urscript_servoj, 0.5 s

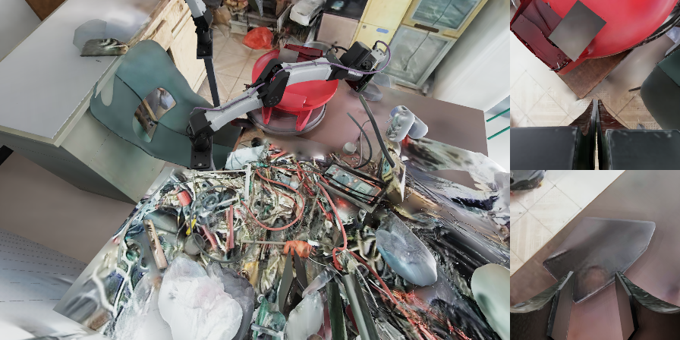R joints 19 165 155 -20 -3 -1, 680 -71 62, 81 32 -50, 37 -93 -1, 44. L joints -18 67 66 -44 34 40, 265 141 246, 38 -71 -59, -92 -36 -16, 0. Camera 171 -829 810, 3 45 -89, 100 -7 0
servoj([0.3250, 2.8746, 2.7035, -0.3476, -0.0488, -0.0136]) # right
rq_move(127) # right
servoj([-0.3210, 1.1655, 1.1526, -0.7693, 0.5895, 0.7032]) # left
rq_move(255) # left

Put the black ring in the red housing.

servoj([0.3324, 2.8359, 2.6812, -0.4841, 0.0600, 0.0571]) # right
